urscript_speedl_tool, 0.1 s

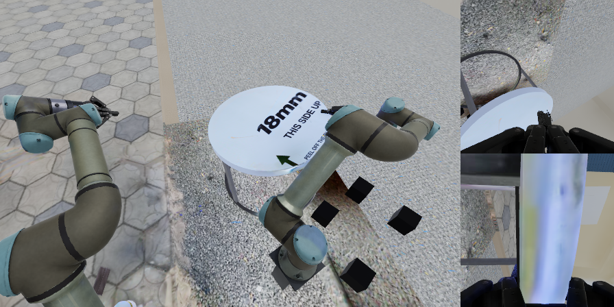R 470 789 899, -92 11 38, -12 -99 -1, 47. L -470 623 720, 64 54 55, -26 -51 82, 1. Camera 1321, 0 77 63, 100 0 0

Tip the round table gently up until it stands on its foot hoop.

speedl(in_tool([-0.004, -0.006, -0.001, 0.00, 0.00, 0.00]), a=5) # right
rq_move(161) # right
speedl(in_tool([0.000, 0.000, 0.000, 0.00, 0.00, 0.00]), a=5) # left
rq_move(254) # left
